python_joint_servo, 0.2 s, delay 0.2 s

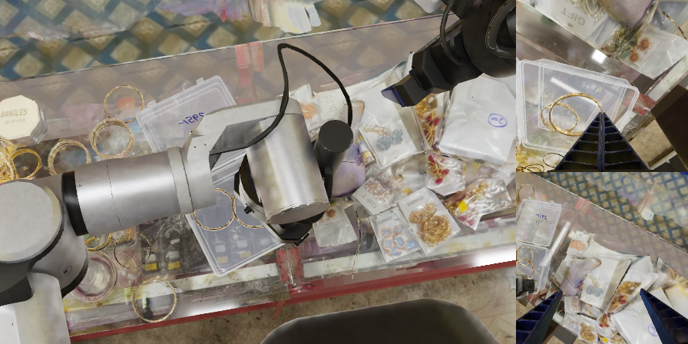R joints -70 -75 42 -98 -94 79 -79, 455 -218 201, 30 32 -90, 51 -85 -13, 103. L joints -87 29 -72 -94 80 88 61, 318 -6 54, 0 0 -100, -83 -56 0, 3. Camera 134 40 966, 27 -5 -96, -16 -99 0
right.servo_j([-1.216, -1.309, 0.731, -1.717, -1.649, 1.371, -1.372])
right.gripper.move(0.103)
left.servo_j([-1.513, 0.507, -1.262, -1.639, 1.401, 1.542, 1.061])
left.gripper.move(0.003)

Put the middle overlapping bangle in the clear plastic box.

left.servo_j([-1.491, 0.460, -1.294, -1.595, 1.365, 1.510, 1.055])
left.gripper.move(0.000)
